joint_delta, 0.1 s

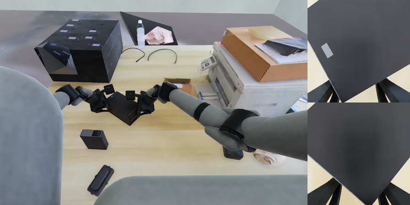R joints -28 -5 -40 -61 -32 19 -59, 568 125 44, 6 51 -86, 99 9 13, 45. L joints -32 39 -31 -61 -2 3 -54, 596 290 42, 29 -42 -86, -92 -37 -13, 45. Torso joints 636. Base. Camera 64 57 621, 70 -1 -72, -1 -100 0

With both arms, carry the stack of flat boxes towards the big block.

R502491505513496491505499 L506486503509496486493499 B500500500
